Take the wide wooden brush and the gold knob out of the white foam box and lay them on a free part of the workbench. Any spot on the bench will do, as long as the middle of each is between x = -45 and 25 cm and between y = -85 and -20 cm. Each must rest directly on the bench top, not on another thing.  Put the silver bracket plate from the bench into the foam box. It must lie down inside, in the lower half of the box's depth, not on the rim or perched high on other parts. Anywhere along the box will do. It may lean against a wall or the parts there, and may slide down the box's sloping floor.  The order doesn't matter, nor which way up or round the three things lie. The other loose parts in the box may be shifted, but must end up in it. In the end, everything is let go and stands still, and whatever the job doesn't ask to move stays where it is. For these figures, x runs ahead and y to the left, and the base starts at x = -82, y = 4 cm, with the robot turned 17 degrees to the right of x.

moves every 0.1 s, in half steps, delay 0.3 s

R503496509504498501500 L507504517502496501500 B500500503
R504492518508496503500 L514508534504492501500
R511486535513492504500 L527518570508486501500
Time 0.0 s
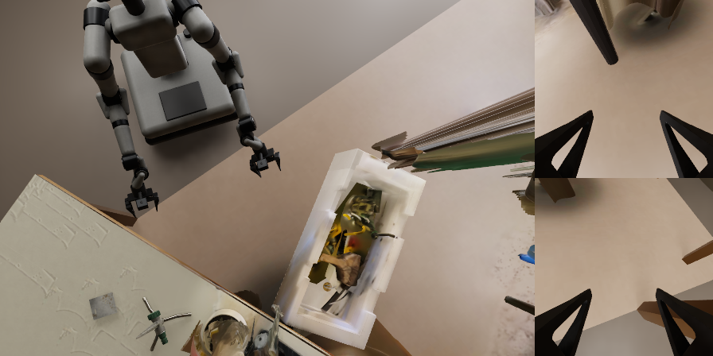C579 R372911286511563423408478468089e345860402 L507910331537563432407523471089e459860441

R515486549520488504500 L536526599510480501500
R521480564525484506493 L545534623513476500500e468524563
R520474572528482510493 L543538630514474503500e461524561
R525470578528480510491 L534538632514474503500
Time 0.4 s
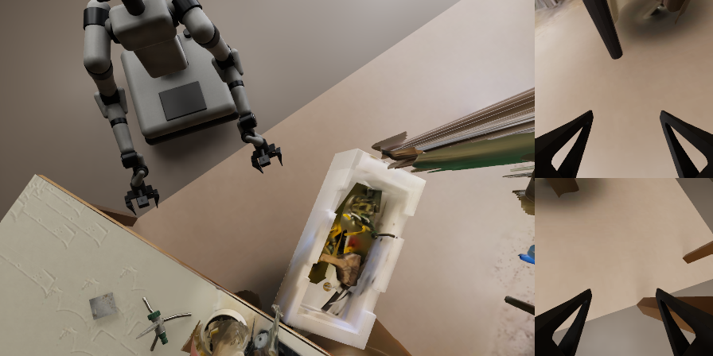C579 R374908290512568428410477463089e342860403 L510912339541565436409523465089e457862445

R524468580529480508495 L528536625513476504500
R523466577531482508492 L529532628511474504500
R523462575530480510495 L531530633512474502500
R526456572528480510493 L525530633514474503500e453510539
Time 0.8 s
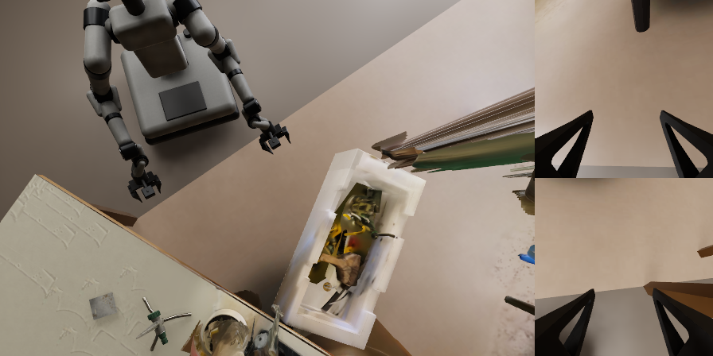C579 R379903306516582445417481448079e335858403 L520918365551570451416527452089e451866457

R525456572527480509495 L523528632513474504500e450508530
R523462569527482509493 L518526628511476504500
R511462563524480510500e462416449 L517526630512478502500
R499466529514490509500e487434475 L509512581508488503500e477466511
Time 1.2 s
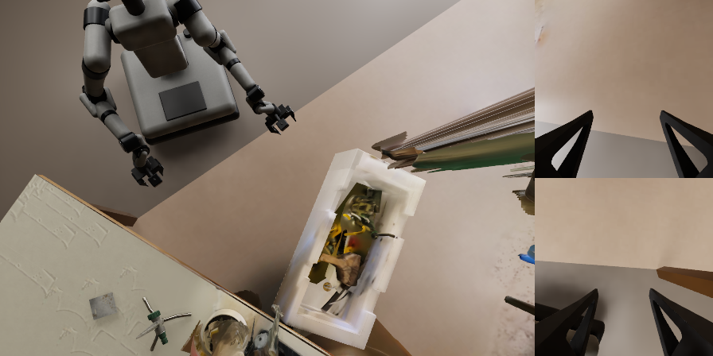C579 R385897323518593467426490433069e330853398 L527923392558574468426531440089e445867466

R496472513508496509500 L509510579508488503500
R504474527510494508500 L509508598508484503500
R510474527509494505500 L519504631513478500500
R503474509505498504500 L512510639515478501500
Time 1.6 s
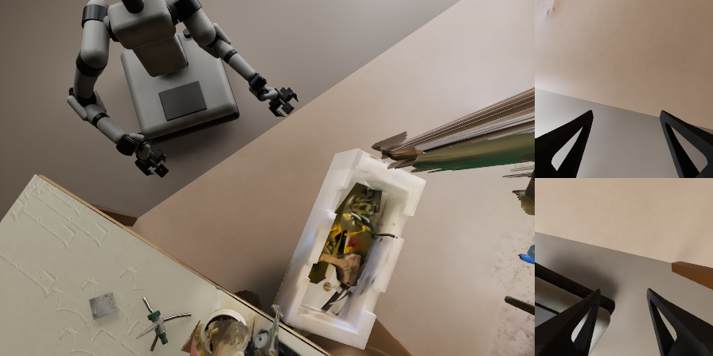C579 R388892334517597483434498425064e326841391 L530929414561577482434536433089e439864471

R500482500 L505510635513478500500
R499490497 L505512635513478500500e478494514
R497496497 L502516638512478502500e480496510
R496496499 L500518633512480502500
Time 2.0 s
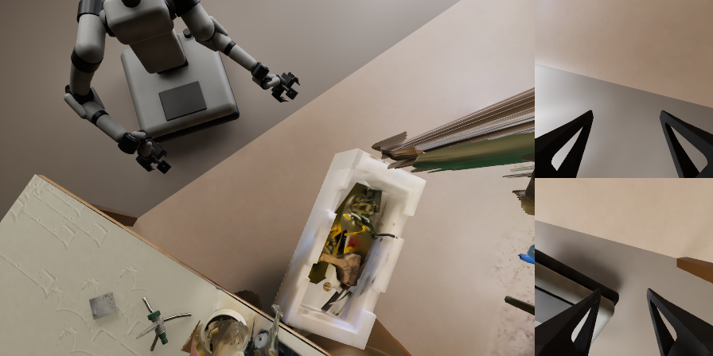C579 R390889339515598490437502423064e327834391 L534931438562579496443541428089e436857473

R497496497 L500514631512482502500
R497496497 L500512633512480502500
R499496497 L502508614510482501500
L505506592509486499500
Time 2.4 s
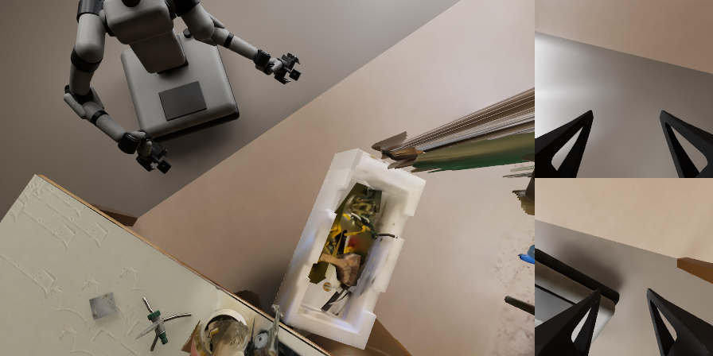C579 R390889339515598490437502423064e327834391 L535934466561578514455548425089e434856475

L507500555505492497500
L505498535
L506494513e499500491
L506494506e497502489
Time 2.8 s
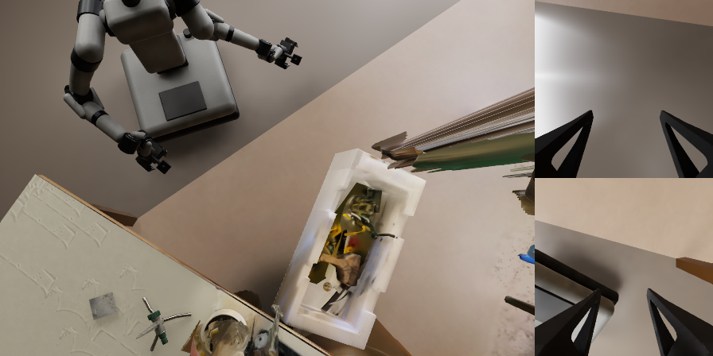C579 R389889338515598490437501423064e327833390 L534937488557578526463553424089e435855478

hold
L501502492
L500500494
L499500496
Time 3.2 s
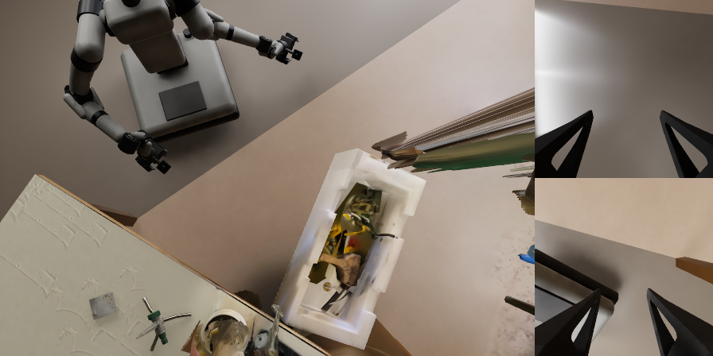C579 R389889338514598490437501423064e327833390 L535935493558576529465555424089e435855477

hold
L503498497
hold
hold
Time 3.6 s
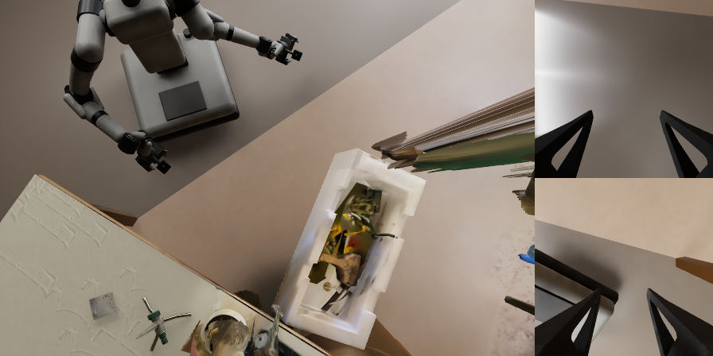C579 R389889338514598490437501423064e327833390 L535936492558577528465554424089e435855477

hold
R500484500e500484500 L500484500e500484500
R500470500e500470500 L500470500e500470500
R503458499e500460500 L503456499e500462500
R501456498e498460499 L503454497e499462502
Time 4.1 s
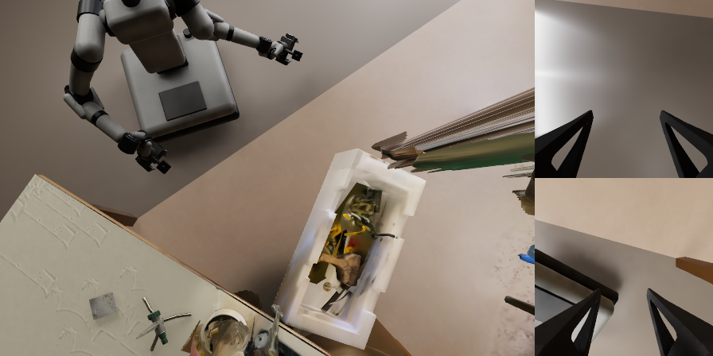C579 R389889338514598490437501423064e327833390 L535936492558577528465554424089e435855477

R498458499e498460499 L503454499e499462502
R498458499e496460499 L500456500e499462502
R498458499e498460499 L500456500e499462502
R498458499e498460499 L502456501e499462502
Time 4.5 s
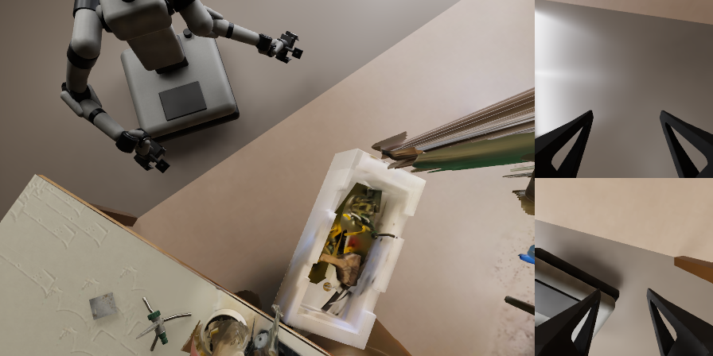C579 R389883338514598490437502423064e327827390 L535930492558577528465554424089e435848477

R498458499e498460499 L502454501e499462502
R499456497e498460499 L502454501e499462502
R501456498e496458499 L500454500e499462504
R501456498e498460499 L500454500e499462504
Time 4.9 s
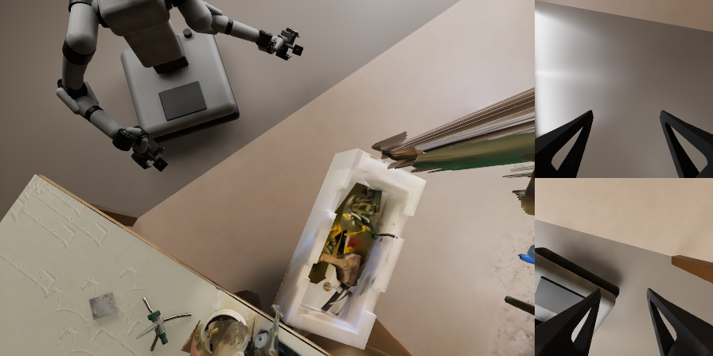C579 R389876338514598490436501423064e327820390 L535923492558577528465554424089e435841477

R500456500e496460499 L502454501e499462502
R500456500e496460499 L502456501e499462502
R500456500e496460499 L500454500e499462504
R500456500e498460499 L500454500e499462502
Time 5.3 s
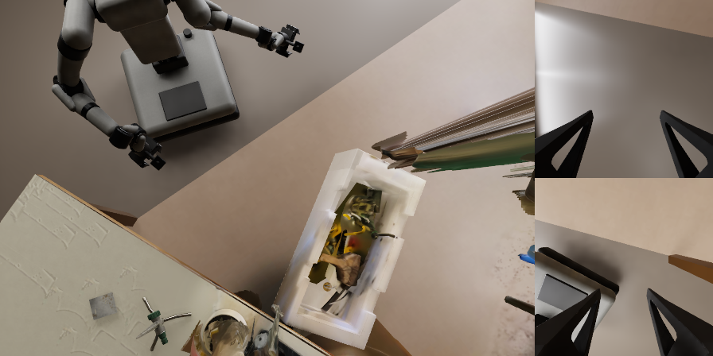C579 R389869338514598490436501423064e327813390 L535916492558577528465554424089e435834477

R500456500e498460499 L500456500e499462502
R500456500e498460499 L499456502e499462502
R502456501e498460499 L502454501e499462504
R500456500e498460499 L502454501e499462504
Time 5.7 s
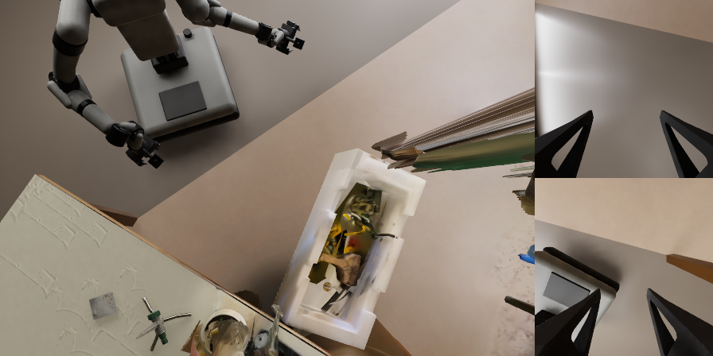C579 R389862338514598490436501423064e327806390 L535909492558577528465554424089e435827477

R501456498e496458499 L500454500e499462502
R500456500e496460499 L500456500e497462501
R500456500e496460499 L499456502e499462502
R501456498e496460499 L502454501e499462504
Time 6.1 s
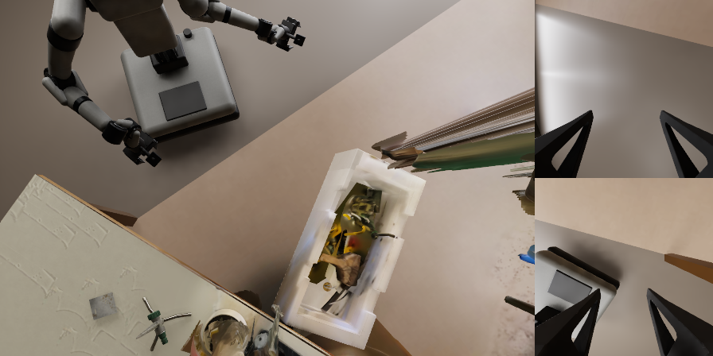C579 R389855338514598490436501423064e327799390 L535902492557577528465554424089e435820477

R501456498e496460499 L502454501e499462504
R500456500e496460499 L500454500e499462502
R502456501e496460499 L500454500e497462501
R500456500e496460499 L500456500e499462502
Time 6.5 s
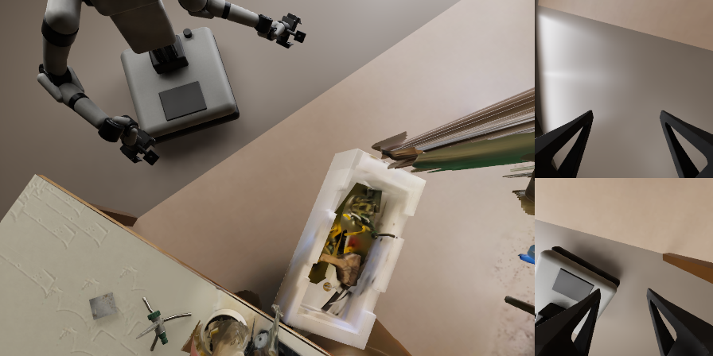C579 R389848338514598490436501423064e327792390 L535895492558577528465554424089e435813477

R500456500e496460499 L500456500e499462504
R500456500e496460499 L500454500e499462502
R500456500e496458499 L502454501e499462504
R500456500e496458499 L502456501e499462504
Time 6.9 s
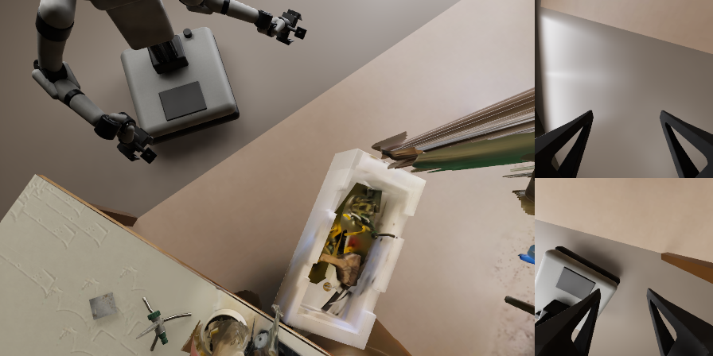C579 R389841338514598490436501423064e327785390 L535888492558577528465554424089e435806477

R501456498e497458497 L500454500e499462502
R501456498e497458497 L500456500e497462501
R500456500e496460499 L500456500e499462502
R500456500e496460499 L502454501e499462504
